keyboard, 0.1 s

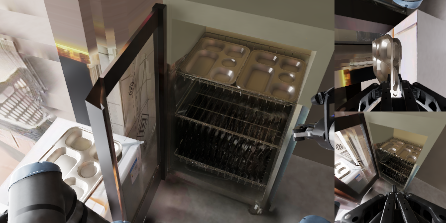R 338 610 576, -12 67 73, 98 -3 19, 0. L -433 956 558, 38 47 80, -20 88 -43, 22. Camera 1179, 0 69 72, 100 0 0

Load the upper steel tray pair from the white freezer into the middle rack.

R> x1 L> d4 f6 w9 i1 x1
